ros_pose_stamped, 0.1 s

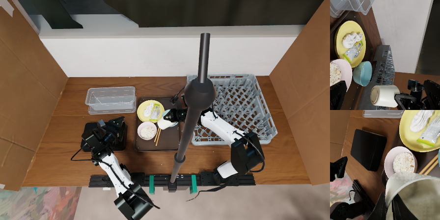R 287 35 207, 15 79 -60, 35 -61 -71, 8. L 249 263 216, 86 -45 -25, 20 -16 97, 90. Camera -140 43 1006, 51 0 -86, -1 -100 0
right_pose: {position: {x: 0.2867, y: 0.0348, z: 0.2068}, orientation: {x: -0.885, y: -0.130, z: -0.146, w: 0.423}}
right_gripper: {position: 0.0082}
left_pose: {position: {x: 0.2487, y: 0.2626, z: 0.2165}, orientation: {x: 0.686, y: 0.393, z: 0.330, w: 0.516}}
left_gripper: {position: 0.0897}

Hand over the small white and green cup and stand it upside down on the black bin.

right_pose: {position: {x: 0.2924, y: 0.0396, z: 0.2261}, orientation: {x: -0.842, y: -0.082, z: -0.087, w: 0.526}}
right_gripper: {position: 0.0000}
left_pose: {position: {x: 0.2600, y: 0.2234, z: 0.2223}, orientation: {x: 0.671, y: 0.377, z: 0.282, w: 0.573}}
left_gripper: {position: 0.0910}
